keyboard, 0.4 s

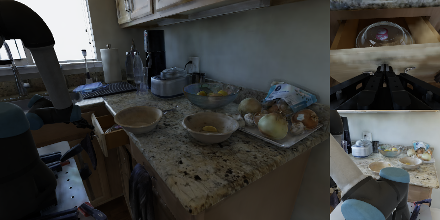R -435 434 903, 71 64 30, 40 -1 -92, 1. Camera 350, -1 36 93, 100 4 0

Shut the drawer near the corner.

> d55 f2 w35 i1 e3 l4 x1
